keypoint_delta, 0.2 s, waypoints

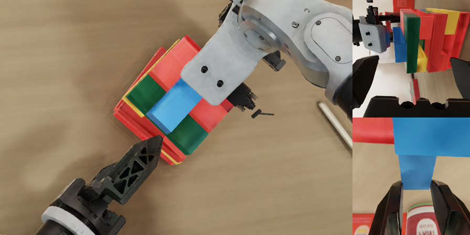R 268 633 208, 18 96 19, -76 1 65, 26. L 150 620 65, 65 21 73, -14 98 -16, 81. Camera 703, 29 94 16, 96 -29 0

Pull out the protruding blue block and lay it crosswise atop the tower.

R507499508498498506505498500 L500500500499504499501496501
